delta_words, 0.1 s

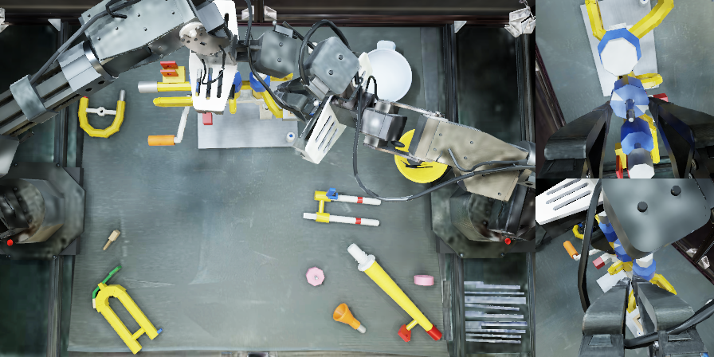R 30 548 168, -73 54 41, 53 7 84, 0. L -56 608 209, 15 99 0, -9 2 -100, 35. Camera 857, 2 100 8, 100 -2 0

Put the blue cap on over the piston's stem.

R right 0 tipaway 0 L right 1 down 10 away 2 tipnear 1 cw 8 tipleft 1 close 35
